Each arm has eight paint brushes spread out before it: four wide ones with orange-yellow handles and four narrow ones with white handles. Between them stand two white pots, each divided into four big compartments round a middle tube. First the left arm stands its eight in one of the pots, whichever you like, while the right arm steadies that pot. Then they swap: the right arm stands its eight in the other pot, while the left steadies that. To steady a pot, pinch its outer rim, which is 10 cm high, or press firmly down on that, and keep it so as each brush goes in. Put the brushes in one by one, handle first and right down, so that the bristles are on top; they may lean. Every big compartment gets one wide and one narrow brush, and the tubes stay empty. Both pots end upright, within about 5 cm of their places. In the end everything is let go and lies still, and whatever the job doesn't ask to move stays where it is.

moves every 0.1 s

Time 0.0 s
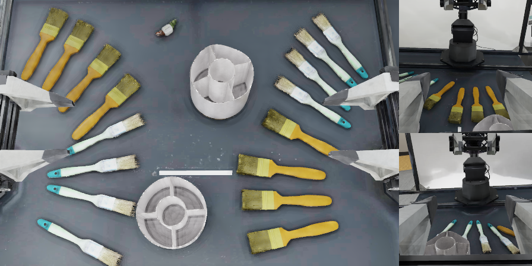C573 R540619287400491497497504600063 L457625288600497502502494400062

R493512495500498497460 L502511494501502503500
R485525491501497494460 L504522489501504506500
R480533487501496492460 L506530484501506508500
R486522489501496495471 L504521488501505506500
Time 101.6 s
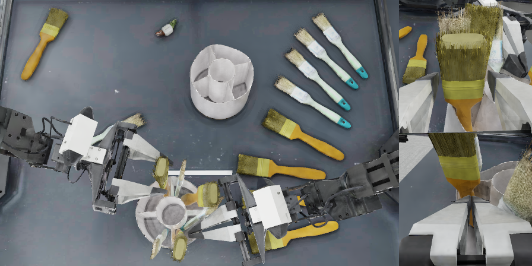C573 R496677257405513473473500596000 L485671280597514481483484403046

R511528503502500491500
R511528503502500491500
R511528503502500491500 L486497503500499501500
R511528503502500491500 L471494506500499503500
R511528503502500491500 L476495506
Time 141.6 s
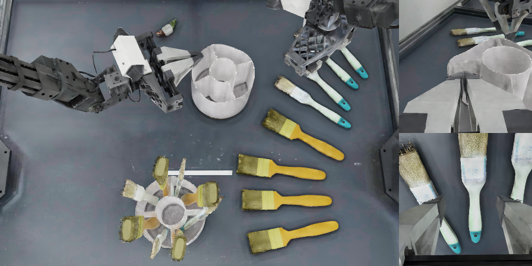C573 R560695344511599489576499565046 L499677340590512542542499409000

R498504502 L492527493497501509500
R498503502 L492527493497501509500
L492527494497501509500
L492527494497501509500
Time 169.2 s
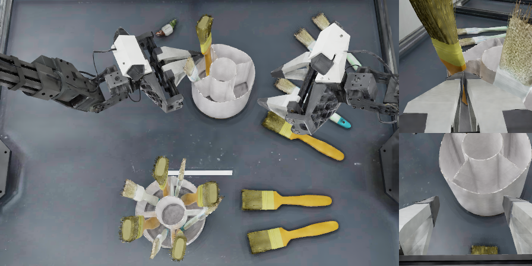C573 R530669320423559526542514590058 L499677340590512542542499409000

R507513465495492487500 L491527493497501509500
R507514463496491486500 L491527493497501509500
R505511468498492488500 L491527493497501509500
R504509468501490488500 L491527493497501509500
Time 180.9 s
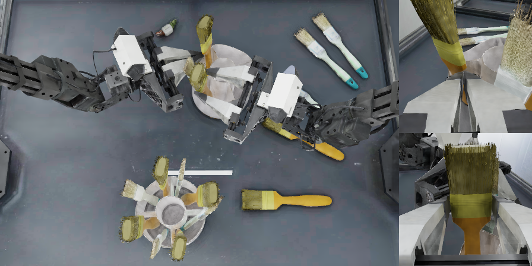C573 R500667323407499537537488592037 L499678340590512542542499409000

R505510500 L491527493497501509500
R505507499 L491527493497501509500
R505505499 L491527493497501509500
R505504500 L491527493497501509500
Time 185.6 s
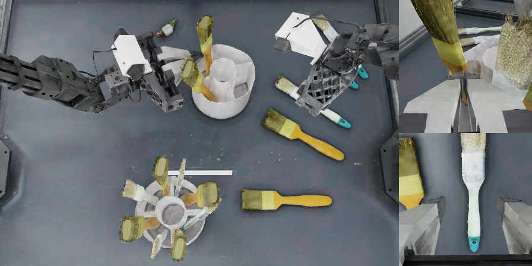C573 R556692329493600505557500582047 L499678340590512542542499409000

R494511504 L491527493497501509500
R494510505499500499500 L491527493497501509500
R495509505 L491527493497501509500
R495508505 L491527493497501509500
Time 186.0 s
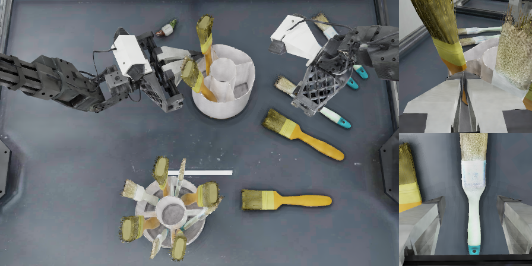C573 R555695329494600505557500582047 L499678340590512542542499409000

R495508504499500499500 L491527494497501509500
R495506504 L491527493497501509500
R496504503 L491527493497501509500
R496502502 L491527493497501509500
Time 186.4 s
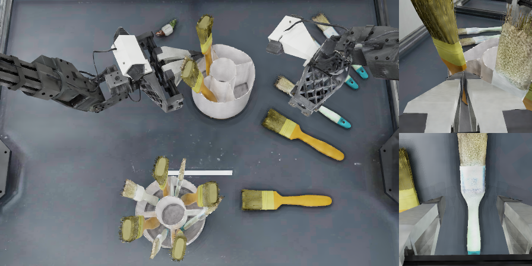C573 R555696330494600504558500582047 L499678340590512542542499409000

R496501502 L491527493497501509500
R497501502 L491527493497501509500
R498501502 L491527494497501509500
L491527494497501509500
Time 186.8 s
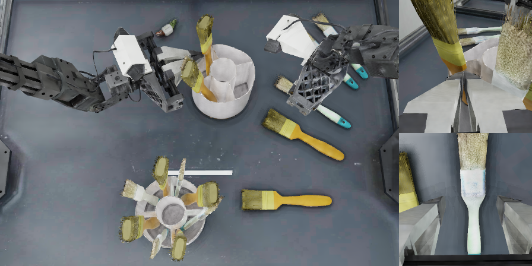C573 R554697330494600504558500582047 L499678340590512542542499409000

L491527493497501509500
L491527493497501509500
L491527493497501509500
R498509502 L491527493497501509500
R496518506 L491527493497501509500
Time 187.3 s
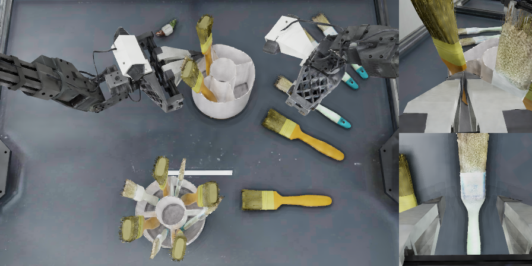C573 R554699331495600504558500582047 L499678340590512542542499409000

R496518506 L491527493497501509500
R496514504 L491527493497501509500
R497509502 L491527493497501509500
R498507502 L491527493497501509500
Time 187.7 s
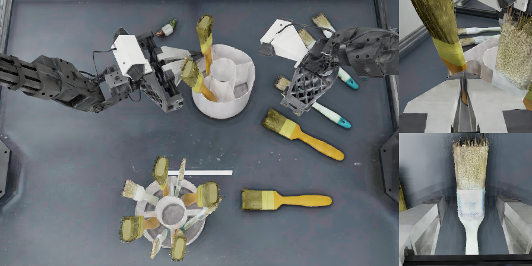C573 R553703332495600504558500582047 L499678340590512542542499409000

R498505502 L491527493497501509500
R498505501 L491527493497501509500
R499502501501500500460 L491527493497501509500
R500502500501500500460 L491527493497501509500
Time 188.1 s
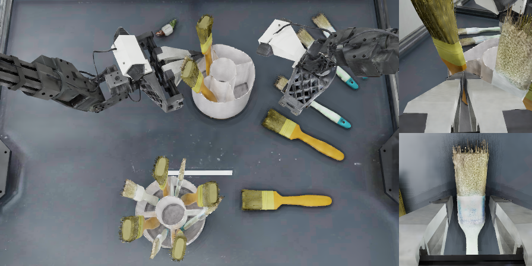C573 R552704333494600504558500582029 L499678340590512542542499409000

R501502500500500499467 L491527493497501509500
R501502499500500499476 L491527493497501509500
R501502499500500499476 L491527493497501509500
R501502499500500499476 L491527493497501509500
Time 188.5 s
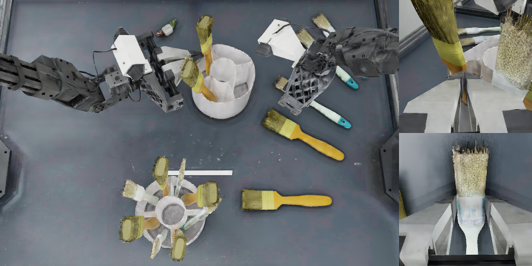C573 R552704333494600504558500582025 L499678340590512542542499409000

R499481500505500505490 L491527493497501509500
R497459502510500510490 L491527494497501509500
R493449502513500515490 L491527493497501509500
R491451500513499516490 L491527493497501508500
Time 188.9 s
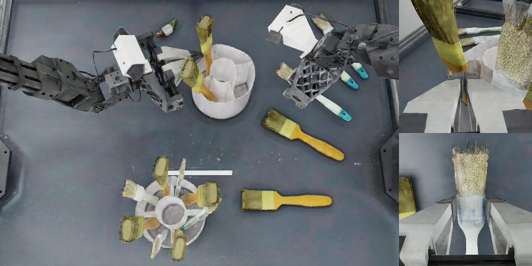C573 R550691335482597515558498581025 L499678340590512542542499409000

R489457500513500517490 L491527493497501509500
R488459501513500517490 L491527493497501509500
R487460502513500518490 L491527493497501509500
R487459502513499518490 L491527493497501509500
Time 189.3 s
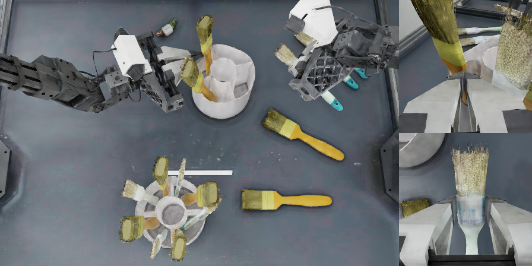C573 R545676337462587531559498581025 L499678340590512542542499409000

R488459502512499519490 L491527493497501509500
R487460502511500519490 L491527493497501509500
R486460502510500520490 L491527494497501509500
R486460501510499520490 L491527493497501509500
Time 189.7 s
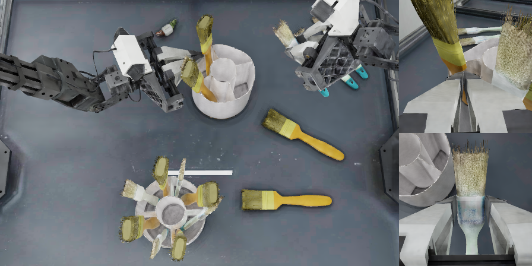C573 R540661339443571542560501580025 L500678340590512542542499409000

R485462502509499520490 L491527493497501509500
R484464502509499520490 L491527493497501509500
R481469504508498520490 L491527493497501509500
R478472504509496520490 L491527493497501509500
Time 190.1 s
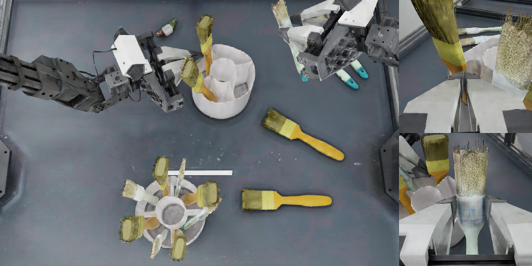C573 R533647341427549548558507581025 L500678340590512542542499409000

R475479506508495520490 L491527493497501509500
R474486509507496520490 L491527493497501509500
R473491511505496519490 L491527493497501509500
R475495510504496517490 L491527493497501509500
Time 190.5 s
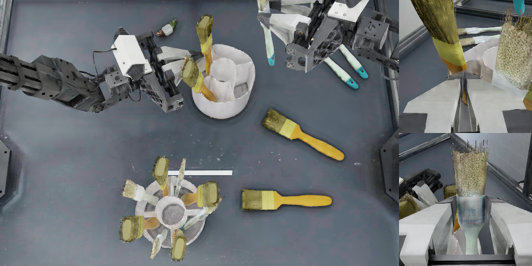C573 R524641344415526546550512586025 L500678340590512542542499409000

R479497509504495513490 L491527493497501509500
R482497506504495511490 L491527493497501509500
R484497506504496509490 L491527493497501509500
R486496504503497507490 L491527493497501509500
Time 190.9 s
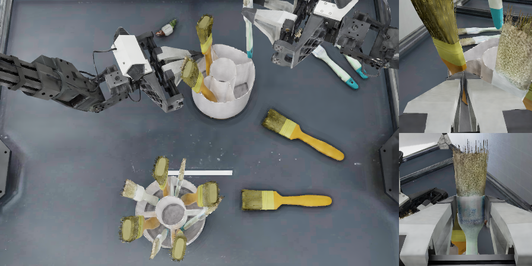C573 R518641346411516543545514588025 L500678340590512542542499409000

R489497503502497506490 L491527493497501509500
R490496503502497505490 L491527493497501509500
R491496504502498505490 L491527493497501509500
R491496503502498506490 L491527494497501509500
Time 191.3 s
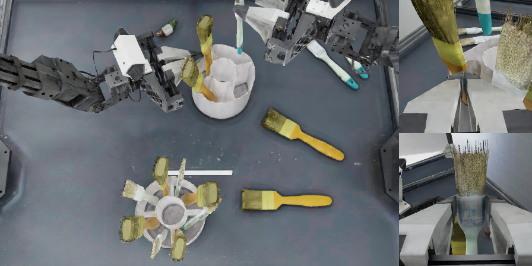C573 R515641347409509540541514590025 L500678340590512542542499409000

R491496502502498505490 L491527493497501509500
R495496502501498504490 L491527493497501509500
R497497501 L491527493497501509500
R499497501 L491527493497501509500
